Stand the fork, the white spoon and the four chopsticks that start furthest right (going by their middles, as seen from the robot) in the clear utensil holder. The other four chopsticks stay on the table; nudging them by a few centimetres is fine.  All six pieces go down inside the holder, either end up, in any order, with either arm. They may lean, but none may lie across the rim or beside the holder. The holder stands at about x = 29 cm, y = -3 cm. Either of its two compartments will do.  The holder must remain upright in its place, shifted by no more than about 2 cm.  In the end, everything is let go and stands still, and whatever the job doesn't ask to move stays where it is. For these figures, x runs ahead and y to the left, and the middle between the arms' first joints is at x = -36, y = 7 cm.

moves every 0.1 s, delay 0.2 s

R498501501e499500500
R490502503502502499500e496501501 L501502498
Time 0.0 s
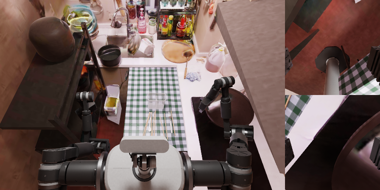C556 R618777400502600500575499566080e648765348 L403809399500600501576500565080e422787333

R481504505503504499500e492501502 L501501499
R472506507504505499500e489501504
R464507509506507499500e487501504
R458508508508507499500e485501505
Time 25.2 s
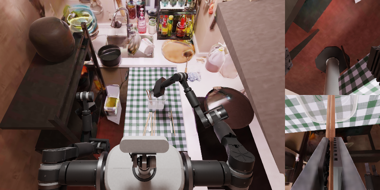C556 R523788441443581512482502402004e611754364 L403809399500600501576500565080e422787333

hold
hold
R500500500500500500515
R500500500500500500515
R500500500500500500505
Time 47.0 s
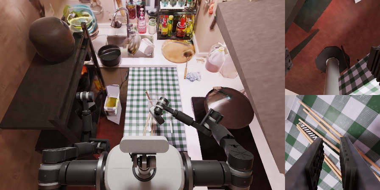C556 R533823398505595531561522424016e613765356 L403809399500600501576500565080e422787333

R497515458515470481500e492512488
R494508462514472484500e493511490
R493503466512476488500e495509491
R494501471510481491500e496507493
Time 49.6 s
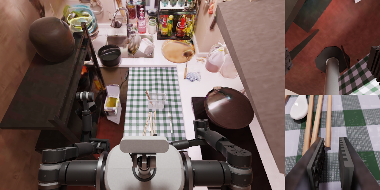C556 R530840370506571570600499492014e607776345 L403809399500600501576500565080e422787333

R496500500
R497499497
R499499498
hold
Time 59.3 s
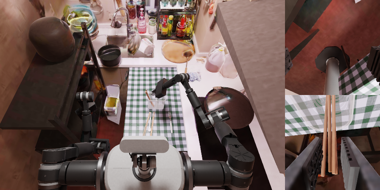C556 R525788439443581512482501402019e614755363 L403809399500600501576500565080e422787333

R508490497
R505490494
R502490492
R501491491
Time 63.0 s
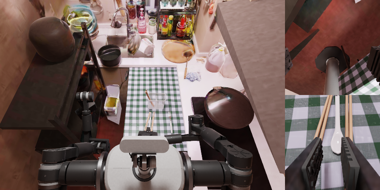C556 R518831380506570571600499492019e596770350 L403809399500600501576500565080e422787333

hold
R499505500500500500492
R499510500500500500492
R500511499
R500511498
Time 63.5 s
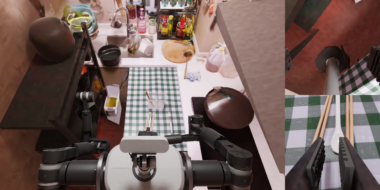C556 R518832380506570571600499492014e596770350 L403809399500600501576500565080e422787333

R499511499
R500512499e500509491
R500510499e501509491
R501509498
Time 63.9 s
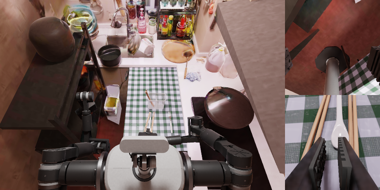C556 R517837380506570571600499492012e596772348 L403809399500600501576500565080e422787333

R505503501499501500520
R509500503500501500520
R509499504500500500506
R508500502
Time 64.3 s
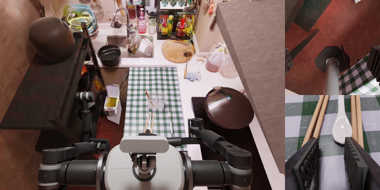C556 R517840379506571570600500492029e597774346 L403809399500600501576500565080e422787333

R506500507e506502499
R503500511e505501499
R502500511
R502500510
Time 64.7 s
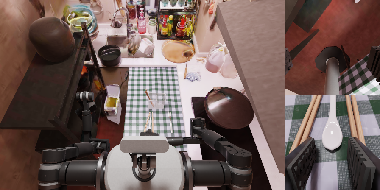C556 R520840381506571570600500492032e599774346 L403809399500600501576500565080e422787333

R502500509
R501499510
R501500507
R501500506
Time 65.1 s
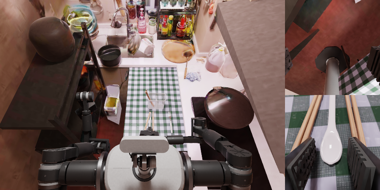C556 R521840385506571570600500492032e601774347 L403809399500600501576500565080e422787333

R501500507
R500500506
R501500503500500500468
R501500501500500500468
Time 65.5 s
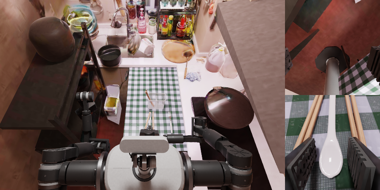C556 R521840388506571570600500492032e601773347 L403809399500600501576500565080e422787333

R500500501500500500479
R500500501500500500479
R500500500500500500479
R497495498
R495489498
R495491498
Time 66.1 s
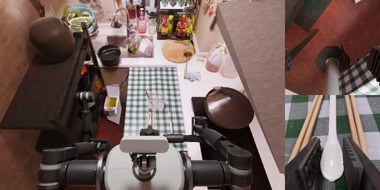C556 R521840388506571570600500492022e601773348 L403809399500600501576500565080e422787333

R500492500e501502498
R504491502e505501500
R504495501
R502498501
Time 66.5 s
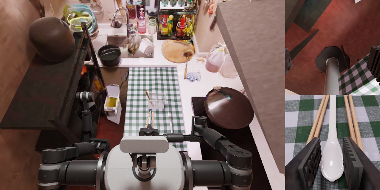C556 R520835388506571570600500492022e601772348 L403809399500600501576500565080e422787333

hold
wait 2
R501499501499502501490e499499500
R503494504496506503490e500497503
R505487509492511507490e503493507
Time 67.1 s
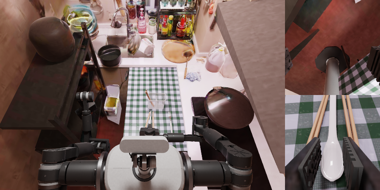C556 R521835388506571570600500492022e602772349 L403809399500600501576500565080e422787333

R505478513489516511490e506489511
R505468515487519514490e507486514
R502458516485520517490e510483516
R500447517484520520490e511481517
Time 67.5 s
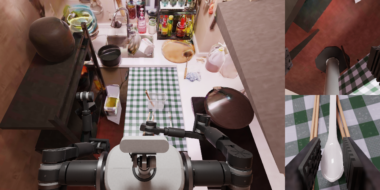C556 R522830390508580560597507477022e602770351 L403809399500600501576500565080e422787333

R498437517485518521490e512479517
R497429517486517521490e511477518
R497424515487515521490e511477517
R499422513490511521490e511478515
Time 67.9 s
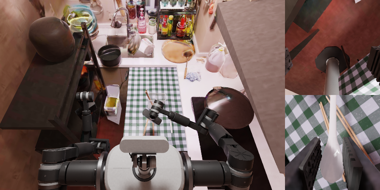C556 R522806396495594534579525443021e607761358 L403809399500600501576500565080e422787333

R502427510492508519490e511480513
R503436506493506515490e508482511
R504451504495504511490e505485509
R503471503498502506490e504491505
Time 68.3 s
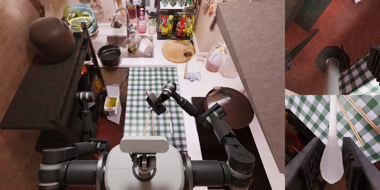C556 R521775399472594521560534428021e611753364 L403809399500600501576500565080e422787333

R502488502e501496502
R500497500
hold
hold
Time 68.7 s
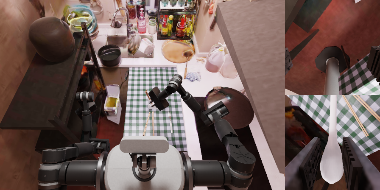C556 R522764400466592519556536425021e613749366 L403809399500600501576500565080e422787333

hold
R501498507498503502490e500499500
R503496524493511505490e501497502
R507493543488520509490e502494503
R513491558485526513490e503493504
R519492565482529515490e504492505
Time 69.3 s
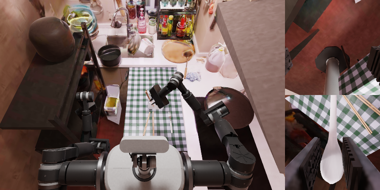C556 R523764407463591516544533417021e613749367 L403809399500600501576500565080e422787333

R523493564481529516490e504491505
R524495557483527515490e504491505
R522497543486521512490e504493503
R515499526491512508490e502496502
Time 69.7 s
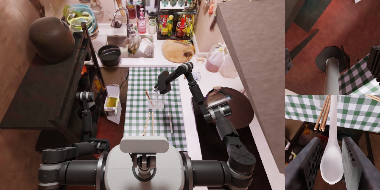C556 R531761434449585512499514401021e614745369 L403809399500600501576500565080e422787333

R506499510497505503490e501498501
R501499502
hold
hold
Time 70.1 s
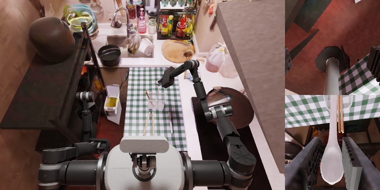C556 R536760443443581512482502402021e615744370 L403809399500600501576500565080e422787333

hold
R503523503e503511495
R511577506499500501490e509536481
R519620501e513554469
R519604493e511545471
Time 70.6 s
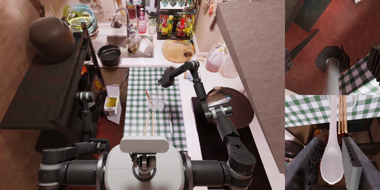C556 R536766445442580514482504402021e616746368 L403809399500600501576500565080e422787333

R510549492e505521485
R503511497
hold
hold
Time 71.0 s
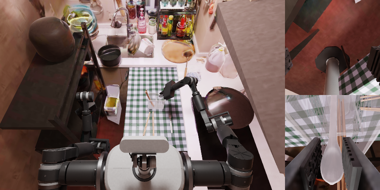C556 R542800443442581511482501402021e619761359 L403809399500600501576500565080e422787333

hold
R500500500501500499515
R500500500501500499515
R500500499500500500508
R500500500
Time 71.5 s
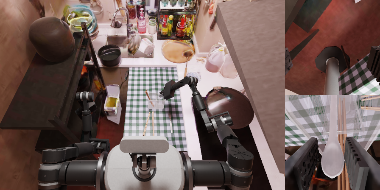C556 R542799444442581512482502402031e619761359 L403809399500600501576500565080e422787333

hold
hold
R504496500
R508492500
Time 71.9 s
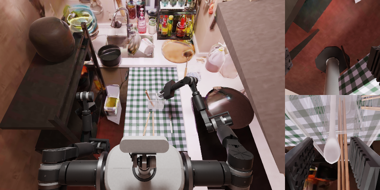C556 R542799444442581512482502402035e619761359 L403809399500600501576500565080e422787333

R509490498
R508490497
R505490494
R502490491
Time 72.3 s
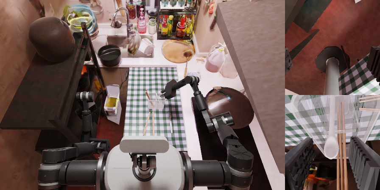C556 R545796443443581512482502402035e621761359 L403809399500600501576500565080e422787333

R501491491500499500489
R501491491500499500489
R501491491500500500495
R501491491
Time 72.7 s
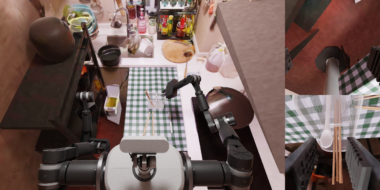C556 R545791440442581512483502402028e624761359 L403809399500600501576500565080e422787333

R501491491
R501491491
R501491491
R501491491
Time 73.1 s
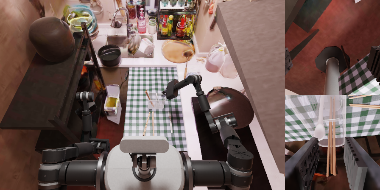C556 R545787436442581512483502402025e626761358 L403809399500600501576500565080e422787333

R501491491
R501491490
R502491491
R501490491
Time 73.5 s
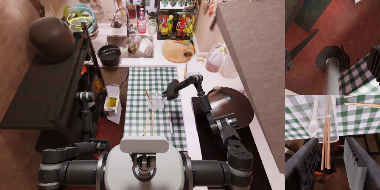C556 R546783432442581512483502402025e627762357 L403809399500600501576500565080e422787333

R501490491
R501491491
R501495495
hold
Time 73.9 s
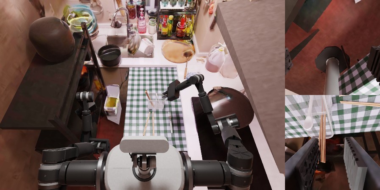C556 R546779427442581512483502402025e629762357 L403809399500600501576500565080e422787333

hold
hold
R500504499501500498500e501501499
R502516496504497493500e502502497
R506531492508492487500e505504495
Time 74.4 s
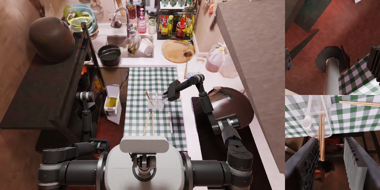C556 R546778427443581512483503402025e630762356 L403809399500600501576500565080e422787333

R509544486510488481500e508505493
R513553482513485476500e510505491
R517557479515481473500e513506489
R522557476516476471500e515506488
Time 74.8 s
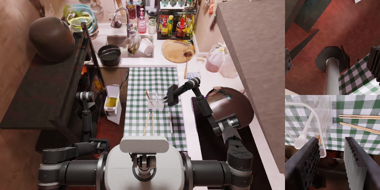C556 R550792423461590518498518402025e632764354 L403809399500600501576500565080e422787333

R523553474517473470500e516506487
R523547471517470470500e517506487
R521540469517468471500e518505487
R517532467516467473500e518504487
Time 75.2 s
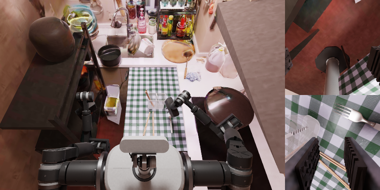C556 R558813415490594532538533414025e637766350 L403809399500600501576500565080e422787333

R513526465514467474500e517503488
R507521464512469477500e515502490
R503514465511471481500e514501491
R501510466509474484500e514500492
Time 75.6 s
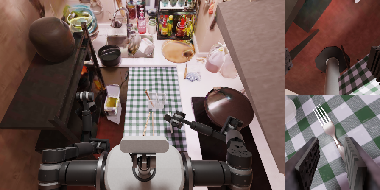C556 R566827401507582557589521459025e645768344 L403809399500600501576500565080e422787333

R500507470507479488500e511500493
R499504477505485492500e508500495
R500503486503491495500e505500497
R500501495501497498500e502500499
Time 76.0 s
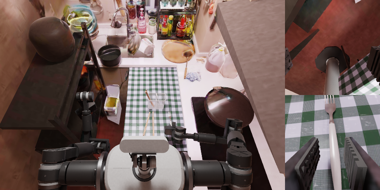C556 R566830389501572570600503495025e650768341 L403809399500600501576500565080e422787333

hold
hold
hold
hold
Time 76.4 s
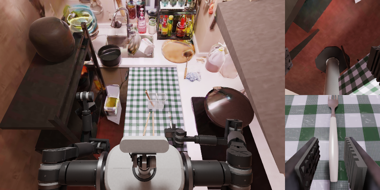C556 R566831386500570571600500500025e651768340 L403809399500600501576500565080e422787333

R501506500
R502511501
R503512501
R502512501500499500500e500494506
R501507500e500491510
R499504501
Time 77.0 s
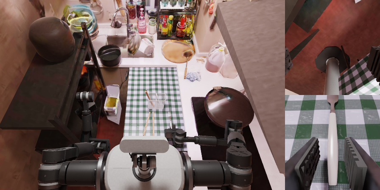C556 R566835386500571571600500501025e651768339 L403809399500600501576500565080e422787333

R497506500
R496507500
R497504500e495496507
R499504499e496494508
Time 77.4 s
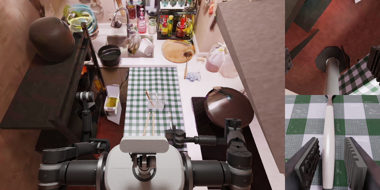C556 R567838387500570571600499501025e651767341 L403809399500600501576500565080e422787333

R499504501
R500503501500500500475
R500500500500500500475
R500500500500500500488
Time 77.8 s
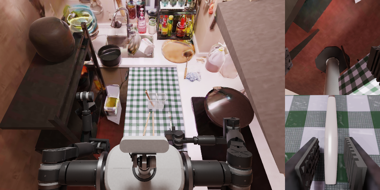C556 R566840386500571571600499502019e650766343 L403809399500600501576500565080e422787333

R499500502500500501488
R500500501500500500488
hold
hold
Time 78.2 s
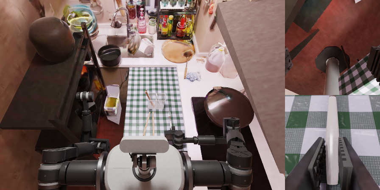C556 R566840386499571571600499502013e650766343 L403809399500600501576500565080e422787333

R500494501
R500489501
R499487502
R499486502
R500491501e498491510
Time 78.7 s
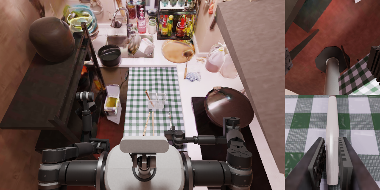C556 R566838385499571570600499502013e650766343 L403809399500600501576500565080e422787333

R500497501e497493508
hold
hold
hold
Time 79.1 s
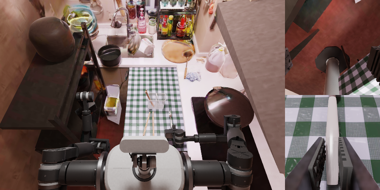C556 R567835386500571571600499501013e650763346 L403809399500600501576500565080e422787333

hold
R499497505500503501490e497499502
R497489520499510506490e493497507
R493476538498519513490e489492513
R489461552497527519490e484488518
R483448559495531524490e480483523
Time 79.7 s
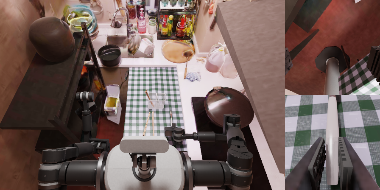C556 R566832391503572569599506490013e648762348 L403809399500600501576500565080e422787333

R476435560494534529490e477479525
R471422556493534533490e475475527
R466414547491531535490e476472526
R465409539490527534490e477471524
